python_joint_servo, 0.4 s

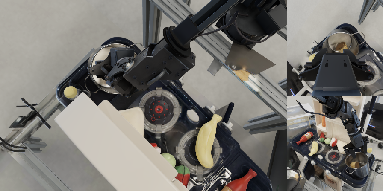R joints -13 1 35 -28 52 138, 247 -125 92, -2 -39 -92, -71 65 -27, 33. Camera 321 13 751, -11 -10 -99, -66 75 0
arm.servo_j([-0.225, 0.023, 0.612, -0.492, 0.903, 2.414])
arm.gripper.move(0.033)

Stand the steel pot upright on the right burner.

arm.servo_j([-0.299, 0.060, 0.500, -0.466, 0.935, 2.612])
arm.gripper.move(0.031)
